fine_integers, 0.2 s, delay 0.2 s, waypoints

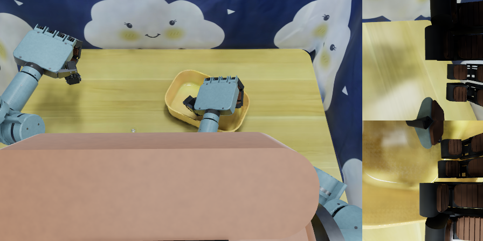R 473 -146 35, -3 -32 -95, -78 60 -19, 8, tips -69 -81 99, -69 -100 105, -45 -105 99, -14 -82 62, 5 -92 52. L 508 274 167, 2 15 -99, 100 9 4, 21, tips -72 82 101, -70 109 105, -48 122 106, -12 82 60, 8 91 52. Camera 8 -14 846, 44 -2 -90, -1 -100 1
47331,-14551,3452,12609,-26622,4276,777,-6929,-8118,9911,-6924,-9990,10453,-4496,-10495,9934,-1409,-8153,6178,535,-9185,5208,50769,27365,16703,-20489,-22554,-1964,2080,-7212,8198,10062,-7000,10944,10545,-4813,12228,10601,-1207,8184,5960,827,9127,5188

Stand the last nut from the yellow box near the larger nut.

47339,-14353,7031,12504,-26676,4330,654,-6972,-8072,9978,-6924,-9990,10451,-4498,-10499,9938,-1409,-8144,6156,537,-9212,5285,50692,27320,16669,-20598,-22534,-1892,2211,-7138,8267,9967,-6944,10797,10460,-4776,12125,10553,-1212,8247,6106,829,9164,5297
